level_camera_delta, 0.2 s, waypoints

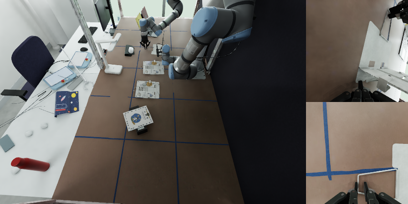R -94 994 1469, 6 100 -1, 99 -6 -12, 18. L 137 992 1342, 3 71 70, -14 -69 71, 0. Camera 1008, 0 84 55, 100 0 0

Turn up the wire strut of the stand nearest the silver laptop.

R505473499500499499499 L499504497499500500499
